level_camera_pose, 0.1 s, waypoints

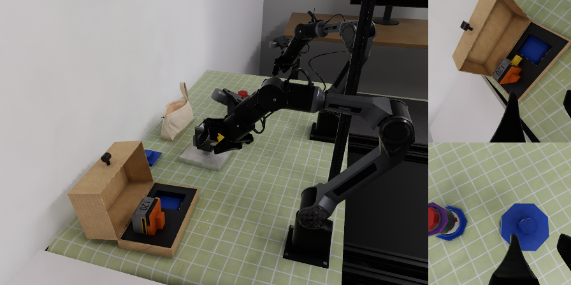R 276 580 1544, -33 86 39, 76 0 65, 48. L -12 488 793, -66 71 24, 73 54 41, 50. Camera 745, 0 52 86, 100 0 0
R569645636467586539576500565048 L497622448434571524573554541050

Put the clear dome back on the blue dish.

R569646636467586538576500565047 L498622449435571526574553542051
